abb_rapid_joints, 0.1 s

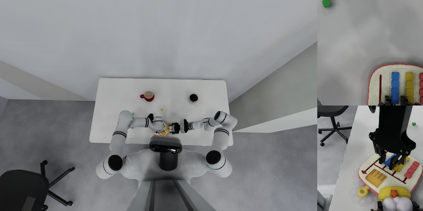R joints 56 89 -32 67 58 39 -172, 235 -86 26, 3 70 -71, 100 -4 0, 52. L joints -71 -114 158 74 119 67 41, 232 18 33, 0 -3 -100, 74 -68 2, 21. Camera 46 22 1264, 30 -1 -95, -3 -100 0
T_ROB_R: MoveAbsJ [56.4,88.8,-32.2,66.7,58.0,39.3,-172.3], vmax, fine, tool0;
T_ROB_R: g_MoveTo 51.8;
T_ROB_L: MoveAbsJ [-70.6,-114.1,157.6,73.9,118.8,66.9,41.4], vmax, fine, tool0;
T_ROB_L: g_MoveTo 20.9;

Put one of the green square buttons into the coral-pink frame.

T_ROB_R: g_MoveTo 46.4;
T_ROB_L: MoveAbsJ [-71.6,-111.0,155.9,79.2,117.7,69.7,39.1], vmax, fine, tool0;
T_ROB_L: g_MoveTo 20.6;
